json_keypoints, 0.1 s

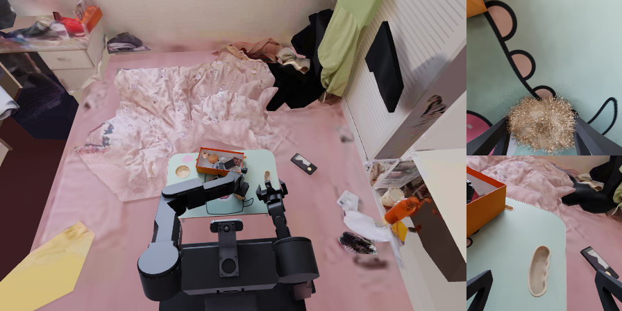R 442 -222 101, 94 1 -34, 12 -95 29, 99. L 440 -69 22, 1 -13 -99, -49 -87 11, 55. Camera -150 -9 1304, 54 -3 -84, -7 -100 -1
{"right": {"points": [329.3, -224.0, 141.8, 435.1, -165.9, 83.8, 449.3, -278.9, 118.6]}, "left": {"points": [438.9, -53.8, 140.5, 421.3, -101.8, 25.7, 458.1, -36.7, 17.4]}}

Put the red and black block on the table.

{"left": {"points": [440.0, -52.8, 171.4, 422.5, -101.4, 56.7, 460.1, -36.2, 48.3]}}
